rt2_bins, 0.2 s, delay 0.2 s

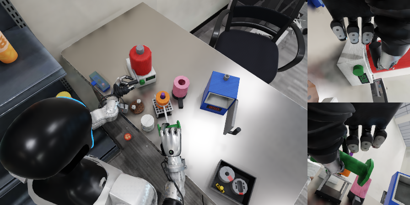R 250 -168 84, 70 34 -63, -55 -30 -78, 20, tips 14 -88 135, 13 -122 135, 15 -88 86, 26 -92 78, 38 -100 70. L 402 21 88, 64 -77 -1, 76 63 -18, 30, tips 5 82 131, 5 129 131, 11 95 81, 26 99 78, 41 102 69. Camera 1 -184 781, 43 13 -89, 28 -96 0

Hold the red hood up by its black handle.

0 128 128 128 128 128 128 255 128 128 128 128 128 128 128 128 128 128 128 128 128 128 128 128 128 128 128 128 128 230 129 130 127 128 126 127 128 128 128 128 128 128 128 128 128
